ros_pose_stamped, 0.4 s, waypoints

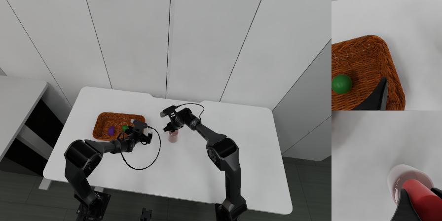R 402 -39 129, 21 15 -97, 57 -82 0, 27. L 362 123 138, 69 -26 -67, -33 -94 3, 87. Camera -122 -8 1079, 56 2 -83, 6 -100 2
right_pose: {position: {x: 0.4019, y: -0.0386, z: 0.1291}, orientation: {x: -0.947, y: -0.294, z: -0.123, w: 0.041}}
right_gripper: {position: 0.0271}
left_pose: {position: {x: 0.3615, y: 0.1234, z: 0.1377}, orientation: {x: 0.903, y: -0.148, z: 0.396, w: 0.081}}
left_gripper: {position: 0.0872}

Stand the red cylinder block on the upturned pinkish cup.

right_pose: {position: {x: 0.4027, y: -0.0382, z: 0.1257}, orientation: {x: -0.947, y: -0.293, z: -0.125, w: 0.041}}
right_gripper: {position: 0.0000}
left_pose: {position: {x: 0.3618, y: 0.1228, z: 0.1371}, orientation: {x: 0.901, y: -0.148, z: 0.399, w: 0.081}}
left_gripper: {position: 0.0878}
